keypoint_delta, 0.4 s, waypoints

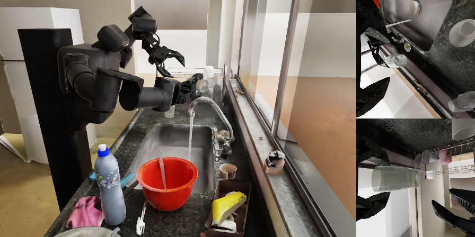R 122 302 1179, 55 0 84, 5 -100 -3, 65. L 15 258 1233, 72 61 -33, 67 -49 56, 89. Camera 662, 0 38 92, 100 0 0

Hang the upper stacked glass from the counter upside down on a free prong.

R499500500501468500499533502 L558547478502495497503496497
